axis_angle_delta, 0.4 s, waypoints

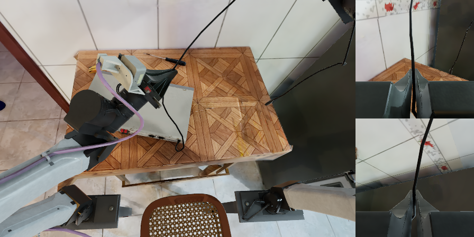R 380 -306 502, 98 -15 -16, 6 -50 86, 3. L 285 44 339, 60 -72 34, -77 -64 0, 3. Camera -16 70 681, 45 -9 -89, -3 -100 9

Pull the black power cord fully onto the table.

right position: 0.4 1.5 2.0; rotation: 0.81 -0.43 0.40 6.2; gripper: 0.0
left position: 0.0 0.1 0.0; rotation: 0.62 -0.47 0.63 0.1; gripper: 0.0
